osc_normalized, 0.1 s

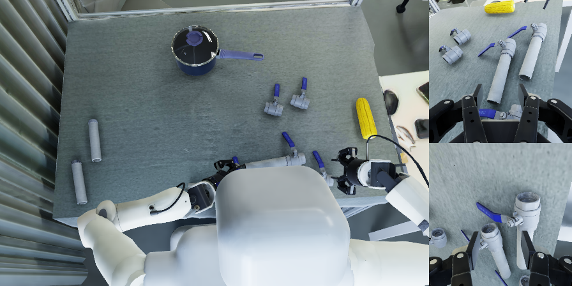R 293 -334 111, 35 23 -91, -94 12 -33, 52. L 292 -50 122, 40 -71 -57, -91 -34 -22, 54. Camera -6 54 1277, 33 -1 -94, -7 -100 -1

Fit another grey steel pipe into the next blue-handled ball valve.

[0.041, 0.016, 0.014, -0.003, -0.002, -0.003, -0.19, 0.027, 0.085, 0.005, -0.003, 0.019, 0.037, -0.21]
